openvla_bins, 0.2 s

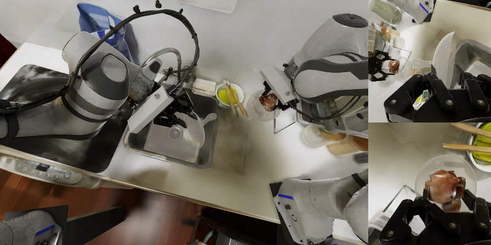R 347 -86 680, -6 41 91, -38 -85 36, 70. L 15 -6 531, 70 44 57, -71 57 42, 40. Camera 885, 6 -39 -92

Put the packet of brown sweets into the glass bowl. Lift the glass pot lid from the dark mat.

128 128 128 128 128 128 88 128 128 128 129 128 128 6
